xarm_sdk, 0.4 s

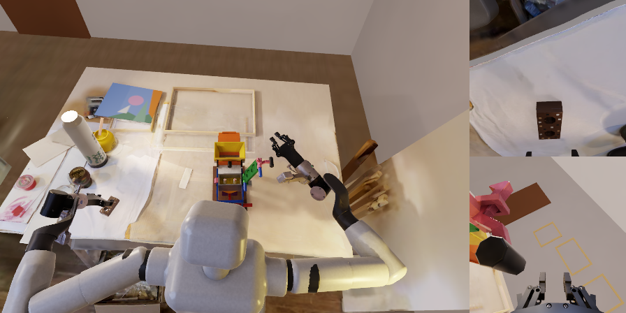R 497 -173 297, 66 70 28, 12 -47 88, 24. L 295 502 75, 48 -16 -86, 32 95 0, 56. Camera -195 -36 1152, 57 1 -82, 6 -100 3
right.set_servo_cartesian([496.9, -173.4, 296.8, 72.2, -23.2, 143.9])
right.set_gripper_position(288)
left.set_servo_cartesian([295.4, 501.6, 74.9, 180.0, 30.3, 161.4])
left.set_gripper_position(671)

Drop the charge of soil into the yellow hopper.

right.set_servo_cartesian([496.9, -173.4, 296.6, 72.1, -23.2, 143.9])
right.set_gripper_position(300)
left.set_servo_cartesian([304.6, 498.4, 58.9, 180.5, 30.0, 161.8])
left.set_gripper_position(678)
